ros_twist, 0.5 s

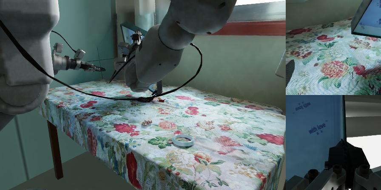R 458 -30 352, 60 60 53, -46 -29 84, 2. L 425 219 163, 96 -12 -24, -13 -99 -3, 100. Camera -150 -669 327, 68 68 -29, 71 -71 0

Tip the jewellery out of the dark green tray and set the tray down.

right_twist: {linear: {x: -0.114, y: 0.003, z: -0.053}, angular: {x: -0.06, y: -0.33, z: 0.06}}
right_gripper: {position: 0.000}
left_twist: {linear: {x: 0.000, y: 0.000, z: 0.000}, angular: {x: 0.00, y: 0.00, z: 0.00}}
left_gripper: {position: 0.100}
